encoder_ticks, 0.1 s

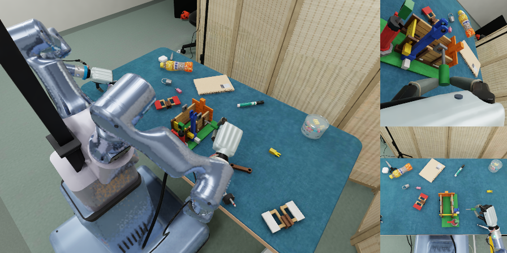R joints 16 -102 1 -55 -95 101 22, 345 -213 171, 42 79 -45, 72 1 70, 15, tips -6 77 132, -4 117 138, -12 86 85, -30 85 81, -49 91 78. L joints -27 -94 79 -37 44 97 -10, 268 485 26, 8 15 -99, 85 -53 -1, 50, tips -8 60 136, -7 130 144, 5 86 86, 23 87 81, 41 93 79. Camera -130 -521 780, 49 47 -73, 68 -73 0
2233,884,2058,1419,961,3202,2297,15,-6,77,132,-4,117,138,-12,86,85,-30,85,81,-49,91,78,1744,982,2945,1624,2546,3155,1929,50,-8,60,136,-7,130,144,5,86,86,23,87,81,41,93,79

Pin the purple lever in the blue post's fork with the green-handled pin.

2233,884,2058,1419,961,3202,2297,0,-6,77,132,-4,116,138,-12,86,85,-30,85,81,-49,91,78,1767,969,2940,1673,2541,3130,1918,47,-8,59,136,-7,130,144,5,86,86,23,87,81,41,93,79
